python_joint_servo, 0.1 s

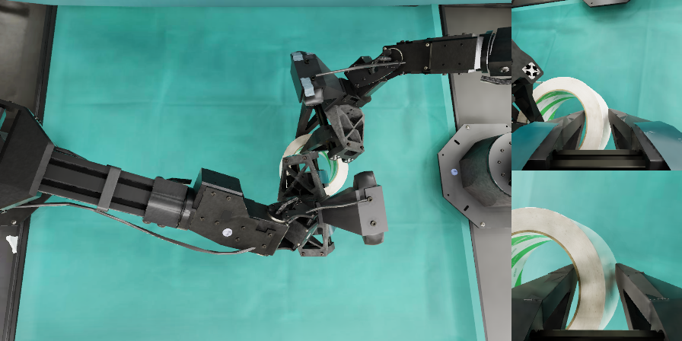R joints -23 1 39 52 39 -65, 40 -87 102, -33 51 -79, 94 18 -28, 26. L joints -15 33 -13 36 48 -39, -47 -121 105, 34 -51 -79, -94 -20 -28, 26. Camera -133 9 680, 21 -3 -98, 0 -100 3
right.servo_j([-0.396, 0.012, 0.680, 0.899, 0.675, -1.143])
right.gripper.move(0.026)
left.servo_j([-0.257, 0.583, -0.228, 0.620, 0.843, -0.687])
left.gripper.move(0.026)

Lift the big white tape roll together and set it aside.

right.servo_j([-0.402, -0.014, 0.665, 0.868, 0.700, -1.100])
right.gripper.move(0.000)
left.servo_j([-0.268, 0.564, -0.240, 0.609, 0.872, -0.678])
left.gripper.move(0.000)
